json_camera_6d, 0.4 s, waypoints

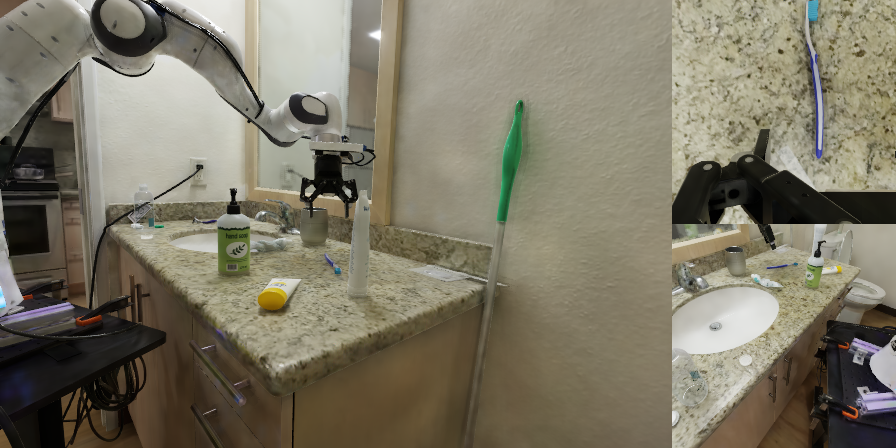R -17 -15 869, 2 97 -25, -99 -1 -14, 88. Camera 221, 4 -99 -15
{"arm": {"position": [-0.017, -0.015, 0.869], "rotation": [0.139, -0.247, -0.959, -0.990, -0.012, -0.141], "gripper": 0.088}}

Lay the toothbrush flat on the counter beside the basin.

{"arm": {"position": [-0.020, -0.018, 0.871], "rotation": [0.148, -0.240, -0.960, -0.989, -0.022, -0.147], "gripper": 0.088}}
